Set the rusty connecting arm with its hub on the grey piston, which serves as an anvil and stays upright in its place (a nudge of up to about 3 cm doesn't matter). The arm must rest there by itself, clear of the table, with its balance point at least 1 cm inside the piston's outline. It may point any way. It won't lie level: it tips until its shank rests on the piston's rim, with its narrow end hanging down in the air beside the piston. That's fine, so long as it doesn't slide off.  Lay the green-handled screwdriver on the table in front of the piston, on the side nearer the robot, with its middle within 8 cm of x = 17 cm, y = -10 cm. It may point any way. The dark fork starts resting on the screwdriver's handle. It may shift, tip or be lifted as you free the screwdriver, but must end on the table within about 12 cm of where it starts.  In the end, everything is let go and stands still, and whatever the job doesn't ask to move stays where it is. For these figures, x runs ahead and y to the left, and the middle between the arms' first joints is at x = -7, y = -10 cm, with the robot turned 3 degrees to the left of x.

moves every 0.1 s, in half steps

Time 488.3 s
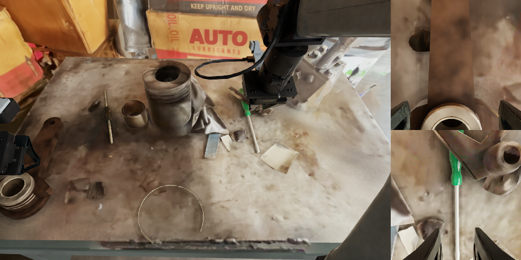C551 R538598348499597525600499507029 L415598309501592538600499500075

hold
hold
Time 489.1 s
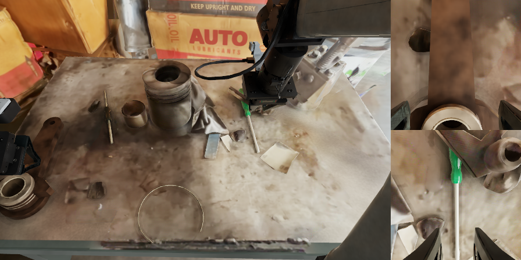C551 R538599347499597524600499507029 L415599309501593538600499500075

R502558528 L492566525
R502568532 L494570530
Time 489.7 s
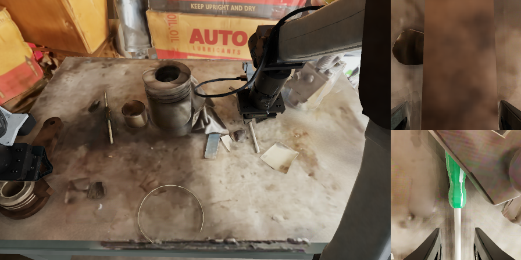C551 R538613351499598521600499507029 L413612313502593536600498500075

R504516524508500501500 L501502512
R505506518506500500500 L504502506
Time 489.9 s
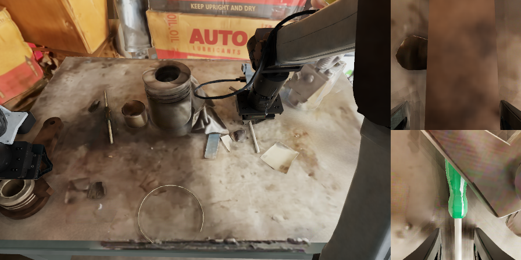C551 R538615352499598522600499507029 L413612314501593538600499500075

R505500512 L504504502
R505498512 L506504502
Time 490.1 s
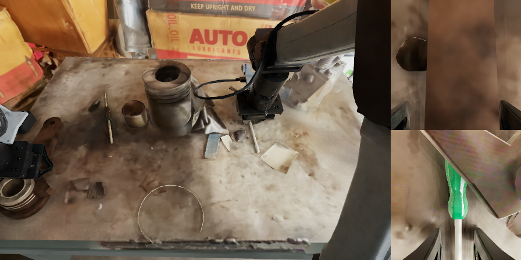C551 R538615352499598522600499507029 L413612314501592538600499500075

R505500512 L504504500
R505498512 L502502500
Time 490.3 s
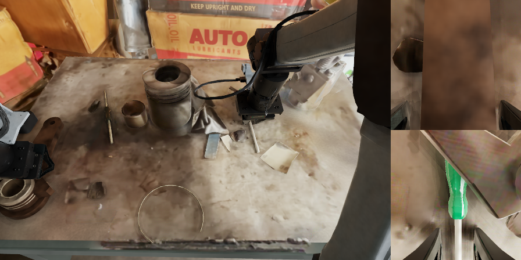C551 R538615352499598522600499507029 L414612314501592538600499500075

R505498512 L500502498
R505500512
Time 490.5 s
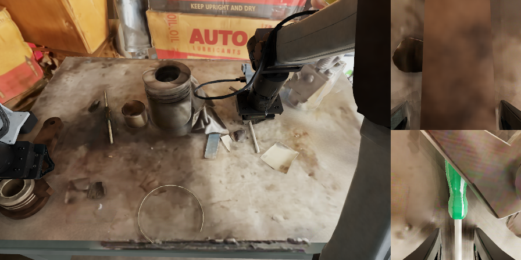C551 R538615352499598522600499507029 L414612314501592538600498500075

R505498512
R505498512
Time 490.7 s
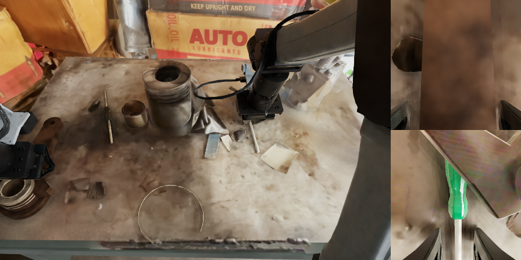C551 R538615352499598522600499507029 L414612314501592538600499500075

R505498512
R503500508
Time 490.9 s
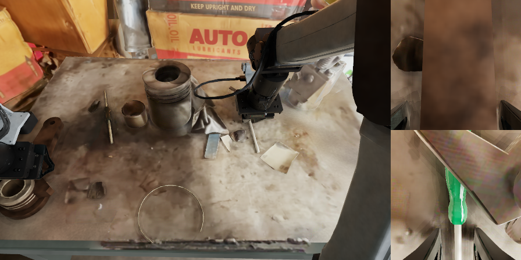C551 R538615353499597524600499507029 L413612314501593538600499500075

hold
hold
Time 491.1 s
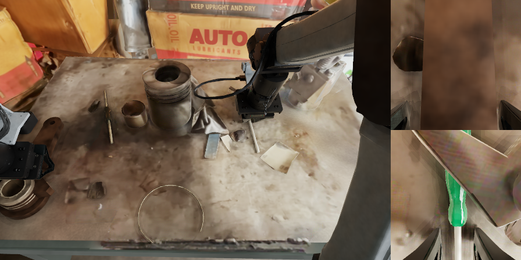C551 R538615353499597524600499507029 L413612314501593538600499500075

hold
hold
R500500498500500500471 L500500500500500500460
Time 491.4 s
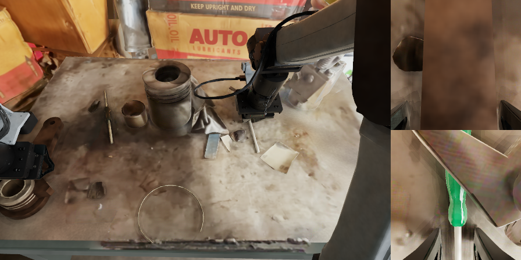C551 R538615353499597524600499507020 L414612314501592538600499500066

R502500498500500500471 L500500500500500500460
R502500498500500500489 L500500500500500502460
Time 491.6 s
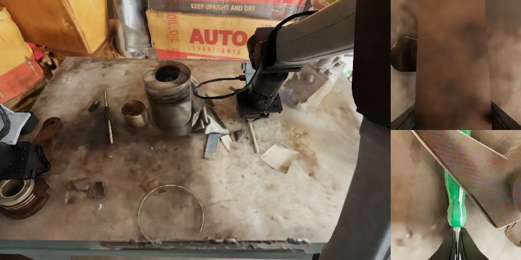C551 R538615353499597524600499508005 L414612314502592538600497500053

L496498500500500502460
L496498500500500502460
